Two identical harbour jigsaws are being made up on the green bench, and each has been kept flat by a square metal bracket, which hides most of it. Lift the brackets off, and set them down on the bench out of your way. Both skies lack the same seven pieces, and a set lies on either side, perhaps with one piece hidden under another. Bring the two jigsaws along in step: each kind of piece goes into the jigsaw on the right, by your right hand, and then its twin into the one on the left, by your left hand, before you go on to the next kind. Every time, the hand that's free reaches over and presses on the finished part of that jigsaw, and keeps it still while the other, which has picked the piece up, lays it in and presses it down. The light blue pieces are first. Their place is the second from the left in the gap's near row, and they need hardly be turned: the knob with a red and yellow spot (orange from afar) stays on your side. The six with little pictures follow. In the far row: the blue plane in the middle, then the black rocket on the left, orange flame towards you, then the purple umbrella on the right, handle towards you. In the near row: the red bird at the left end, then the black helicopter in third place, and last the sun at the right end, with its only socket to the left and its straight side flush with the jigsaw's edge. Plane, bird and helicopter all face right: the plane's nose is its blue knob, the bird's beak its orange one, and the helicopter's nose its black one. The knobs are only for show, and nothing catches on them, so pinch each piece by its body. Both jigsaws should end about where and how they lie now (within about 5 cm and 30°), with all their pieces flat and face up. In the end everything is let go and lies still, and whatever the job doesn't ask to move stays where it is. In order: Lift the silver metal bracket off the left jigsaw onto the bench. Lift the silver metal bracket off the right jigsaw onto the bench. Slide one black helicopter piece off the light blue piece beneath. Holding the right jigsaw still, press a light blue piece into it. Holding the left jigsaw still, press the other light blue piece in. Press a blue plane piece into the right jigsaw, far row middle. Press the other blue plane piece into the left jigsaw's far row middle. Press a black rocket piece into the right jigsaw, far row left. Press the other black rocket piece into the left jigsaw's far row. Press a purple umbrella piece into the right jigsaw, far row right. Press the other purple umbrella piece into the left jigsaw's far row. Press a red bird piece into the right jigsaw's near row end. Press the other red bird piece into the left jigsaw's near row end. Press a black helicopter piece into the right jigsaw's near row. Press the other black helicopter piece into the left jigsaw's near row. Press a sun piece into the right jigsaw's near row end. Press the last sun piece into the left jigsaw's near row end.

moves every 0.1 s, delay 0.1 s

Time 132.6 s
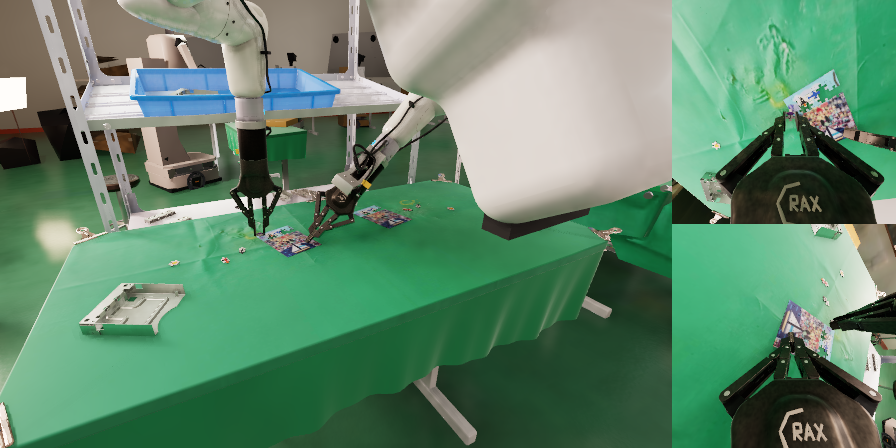C524 R483597435436571470424450542000e600508458 L455596440500600502598500519017e439476393

L515500514501483500500
L514500514501483499500
L514500514501483499500
L515500515501483499500
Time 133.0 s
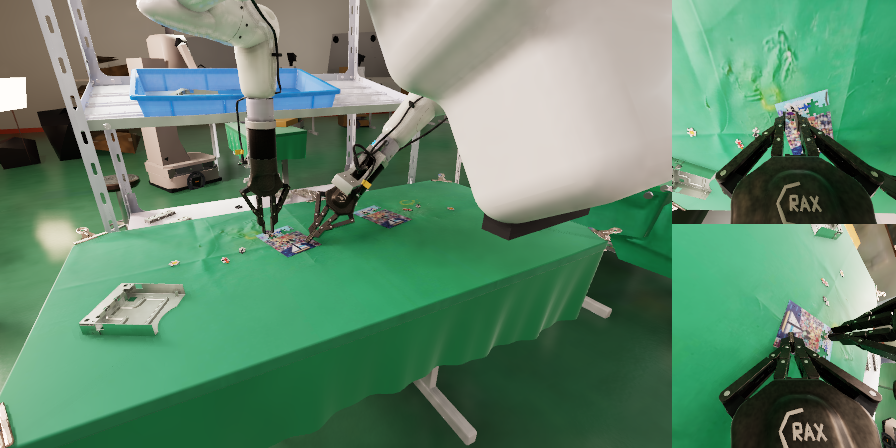C524 R483597435436571470424450542000e600508458 L460597445499600503589499545017e443477398

L513500511501490500500
L511500509501494500500
L510501509500495499500
L509501509500495499500
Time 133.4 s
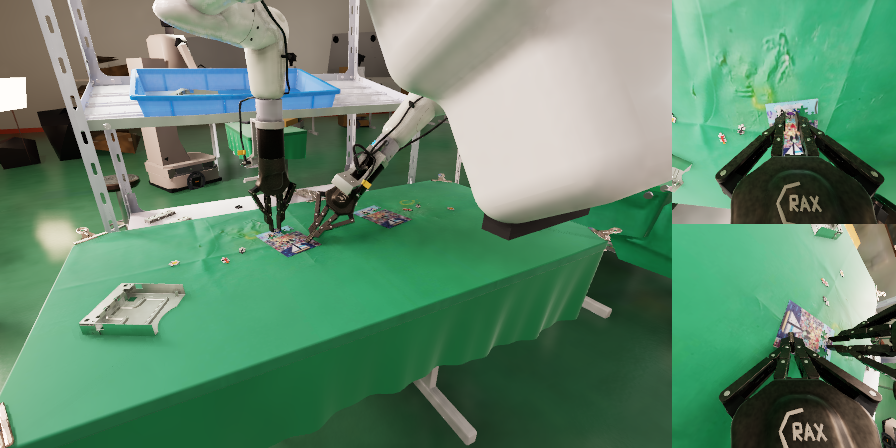C524 R483597435436571470424450542000e600508458 L463597449499600503581499558017e446477401

L510500507501495499500
L510500507501495499500
L508500507501497500500
L507500507
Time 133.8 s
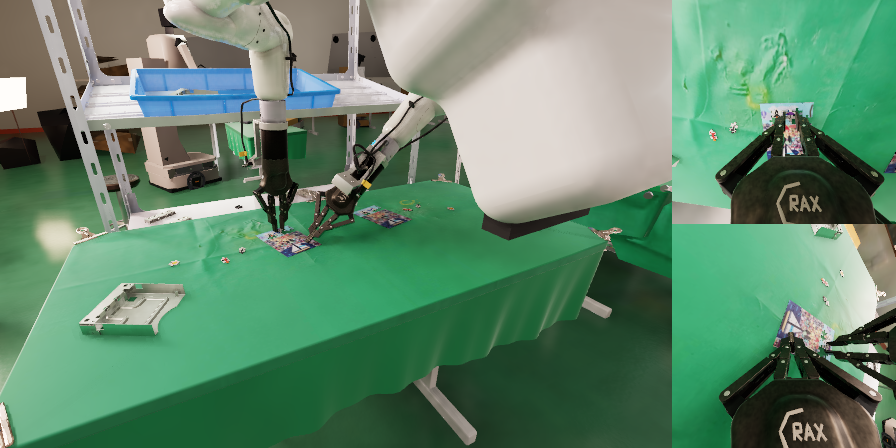C524 R483597435436571470424450542000e600508458 L465598451499600503577499564017e449478403

L507500506
L504501504
L504501504
L503500503
